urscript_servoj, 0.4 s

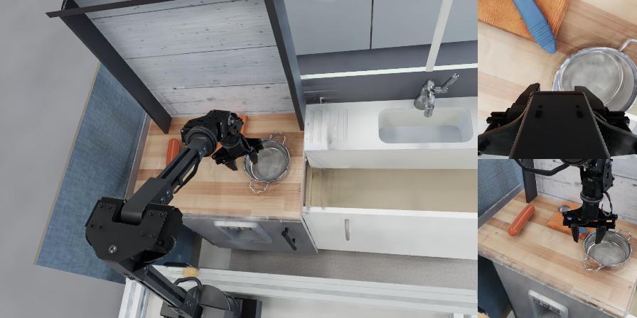R joints -6 10 24 3 56 -30, 296 -33 55, -2 0 -100, 34 -94 -1, 36. Camera -6 -250 733, 39 29 -87, 10 -96 -27
servoj([-0.1076, 0.1788, 0.4175, 0.0553, 0.9768, -0.5174])
rq_move(92)

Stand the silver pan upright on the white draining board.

servoj([-0.1137, 0.2023, 0.4404, 0.0597, 0.9249, -0.5111])
rq_move(93)
